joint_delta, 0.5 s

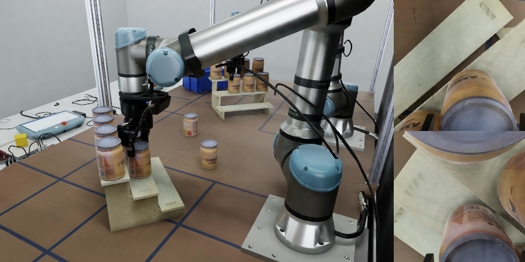R joints 69 -85 107 -112 -90 -13, 519 -428 185, 0 0 -100, -14 -99 0, 74. L joints -63 -87 -115 -67 90 199, 458 454 188, 0 0 -100, -13 99 0, 74. Camera -47 1052 593, 43 -80 -41, -88 -47 0

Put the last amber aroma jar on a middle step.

R532472408620499530509 L473549576375500474509
